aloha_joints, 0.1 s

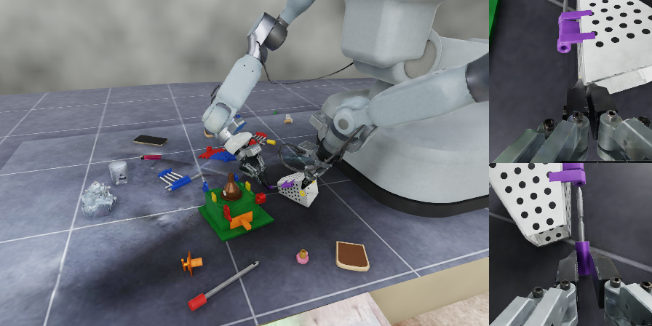R joints -27 70 -50 34 15 34 -66, 287 -59 20, -43 64 -63, 88 46 -12, 12. L joints 44 -42 52 -103 -35 34 -5, 220 52 70, 16 -41 -90, -90 -43 4, 3. Camera 642 747 584, -28 -83 -48, -95 31 0
[0.774, -0.737, 0.916, -1.791, -0.603, 0.594, -0.082, 0.03, -0.474, 1.221, -0.876, 0.595, 0.256, 0.600, -1.148, 0.12]

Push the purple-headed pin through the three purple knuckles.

[0.754, -0.737, 0.944, -1.791, -0.625, 0.587, -0.099, 0.00, -0.476, 1.217, -0.876, 0.614, 0.256, 0.590, -1.142, 0.00]
